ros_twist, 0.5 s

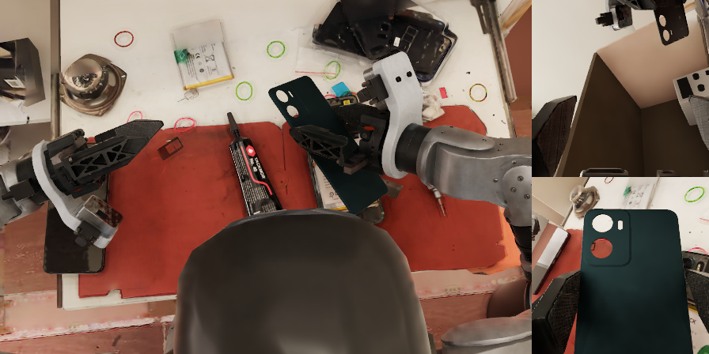R 269 -62 94, 50 70 -50, 44 -71 -55, 74. L 254 119 139, 23 -95 19, 51 -5 -86, 82. Camera 44 20 731, 26 -3 -97, -10 -100 0

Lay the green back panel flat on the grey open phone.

right_twist: {linear: {x: 0.004, y: -0.026, z: -0.035}, angular: {x: -0.56, y: -0.10, z: -0.39}}
right_gripper: {position: 0.067}
left_twist: {linear: {x: 0.000, y: 0.000, z: 0.000}, angular: {x: 0.00, y: 0.00, z: 0.00}}
left_gripper: {position: 0.082}
